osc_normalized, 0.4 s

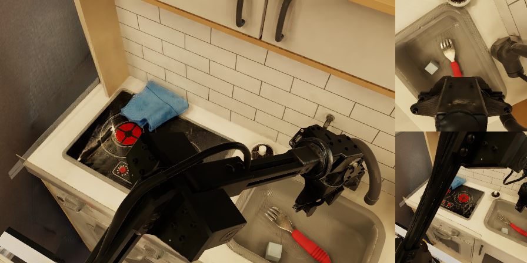R 359 -192 131, 4 0 -100, 87 -50 4, 34. Camera 29 -168 729, 48 29 -83, 51 -86 0

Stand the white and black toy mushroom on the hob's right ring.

[0.295, 0.530, -0.011, 0.045, -0.077, -0.479, -0.40]
